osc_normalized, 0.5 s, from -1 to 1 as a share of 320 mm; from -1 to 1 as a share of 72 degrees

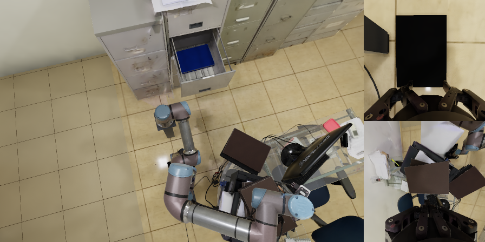R 480 -413 1335, 28 -24 -93, -1 97 -25, 1. L 139 -93 87, 3 0 -100, -1 100 0, 87. Camera 39 -107 2306, 6 23 -97, 97 -26 0

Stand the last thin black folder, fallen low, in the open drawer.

[0.000, 0.000, 0.000, 0.000, 0.000, 0.000, 0.99, -0.063, 0.042, 0.025, -0.001, 0.006, -0.003, -1.00]
